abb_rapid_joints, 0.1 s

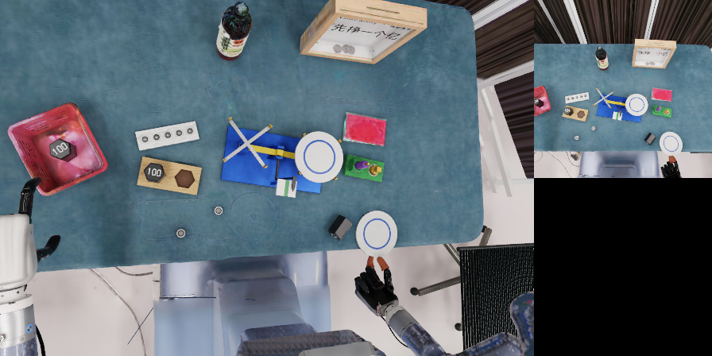R joints 22 -92 -31 -109 -48 69 -224, 173 -280 4, 99 -13 -1, -1 0 -100, 30, tips -13 96 123, -27 127 139, -29 76 89, -43 78 74, -58 79 61. L joints -3 -62 -4 -92 81 85 1, 330 454 198, 48 -39 -79, 87 10 48, 104, tips 11 65 141, 23 160 143, 23 80 76, 40 82 68, 57 81 60. Camera 350 246 894, 5 -25 -97, -3 -97 25
T_ROB_R: MoveAbsJ [22.2,-92.0,-30.6,-108.7,-48.5,69.1,-224.3], vmax, fine, tool0;
T_ROB_R: g_MoveTo 30.4;
T_ROB_R: Set_thumb [-13.4,95.9,123.0];
T_ROB_R: Set_index [-26.6,127.2,139.0];
T_ROB_R: Set_middle [-29.3,75.8,89.5];
T_ROB_R: Set_ring [-42.8,77.5,73.5];
T_ROB_R: Set_little [-57.8,78.7,61.2];
T_ROB_L: MoveAbsJ [-2.5,-61.9,-3.5,-92.1,80.7,84.6,0.8], vmax, fine, tool0;
T_ROB_L: g_MoveTo 104.0;
T_ROB_L: Set_thumb [11.1,64.7,141.2];
T_ROB_L: Set_index [23.5,159.8,142.7];
T_ROB_L: Set_middle [23.4,80.4,76.4];
T_ROB_L: Set_ring [39.9,81.6,68.3];
T_ROB_L: Set_little [56.7,80.7,60.1];

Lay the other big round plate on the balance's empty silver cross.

T_ROB_R: MoveAbsJ [24.8,-90.7,-29.5,-108.7,-47.3,67.3,-223.2], vmax, fine, tool0;
T_ROB_R: g_MoveTo 26.3;
T_ROB_R: Set_thumb [-13.6,95.3,123.8];
T_ROB_R: Set_index [-26.6,127.3,139.0];
